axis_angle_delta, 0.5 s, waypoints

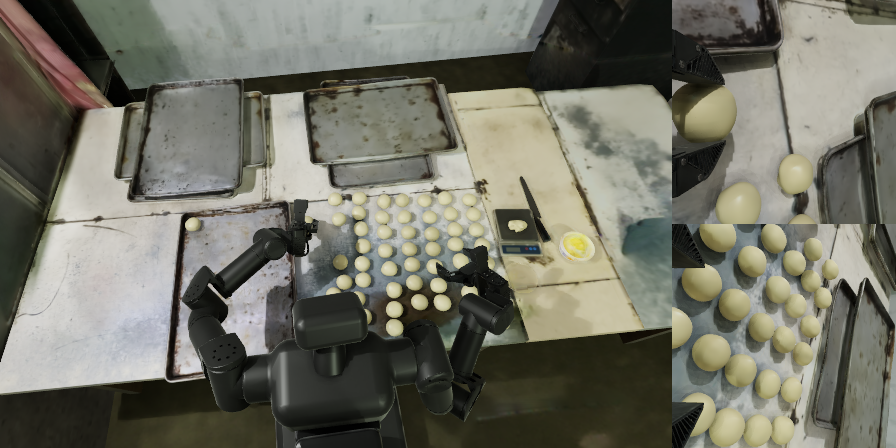R 378 -438 139, 76 31 -57, 38 -92 0, 108. L 599 53 75, 69 -12 -72, -17 -98 0, 54. Camera -122 -14 1347, 48 -3 -88, -9 -100 -1

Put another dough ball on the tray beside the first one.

left position: 3.2 18.6 0.0; rotation: 0.00 0.00 1.00 30.6; gripper: 5.2
